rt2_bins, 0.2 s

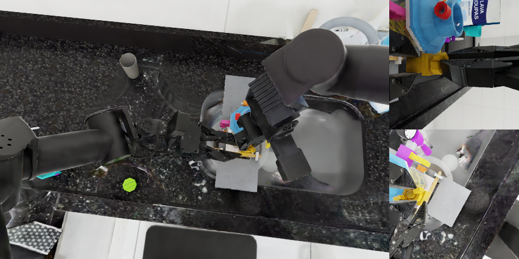R 362 -63 191, -2 1 -100, -47 88 2, 18. L 361 -41 124, -1 -96 -28, -100 1 0, 25. Camera 160 48 884, 31 4 -95, 12 -99 0

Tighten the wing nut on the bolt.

0 128 127 128 127 126 81 211 128 128 128 128 128 128 232
